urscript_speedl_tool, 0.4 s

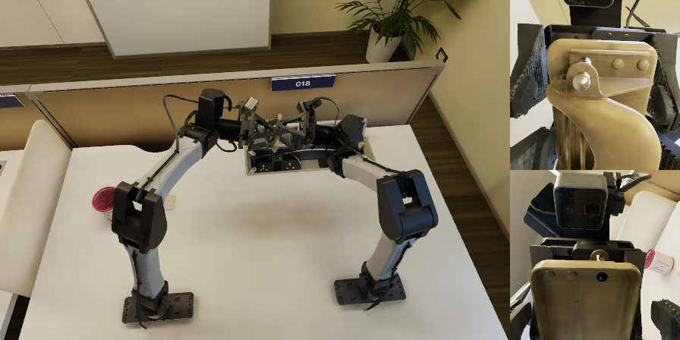R 61 648 541, -99 -13 6, -10 94 34, 74. L 41 650 520, 99 14 -8, 11 -95 -30, 52. Camera 969, -1 84 53, 100 1 0

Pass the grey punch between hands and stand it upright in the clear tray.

speedl(in_tool([0.002, 0.000, -0.097, 0.00, 0.00, 0.00]), a=5) # right
rq_move(22) # right
speedl(in_tool([-0.045, -0.071, -0.076, 0.34, 0.25, -0.41]), a=5) # left
rq_move(222) # left
